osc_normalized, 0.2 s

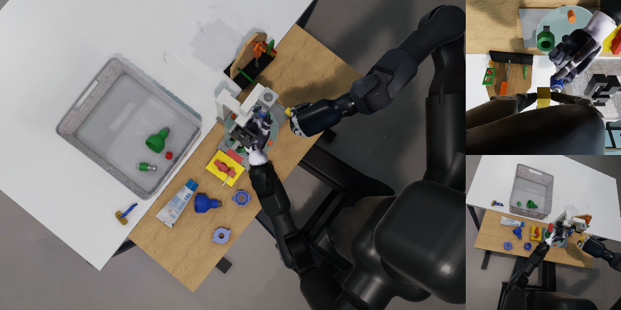R 359 -126 252, 51 1 -86, -1 100 0, 13, tips -30 99 159, -34 133 174, -32 94 110, -52 98 108, -68 101 103. L 430 -98 183, -13 -68 73, 98 -17 2, 22, tips -6 112 159, -5 160 167, 9 105 109, 27 109 111, 48 115 108. Camera 356 140 1351, 6 -8 -99, -81 -59 0

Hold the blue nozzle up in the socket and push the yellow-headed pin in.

[0.000, 0.000, 0.000, 0.000, 0.000, 0.000, 1.00, 0.000, 0.000, 0.000, 0.000, 0.000, 0.000, 0.000, 0.000, 0.000, 0.000, 0.000, 0.000, 0.000, 0.000, 0.000, 0.028, -0.001, 0.000, -0.032, 0.023, 0.002, 0.50, 0.000, 0.000, 0.000, 0.000, 0.000, 0.000, 0.000, 0.000, 0.000, 0.000, 0.000, 0.000, 0.000, 0.000, 0.000]
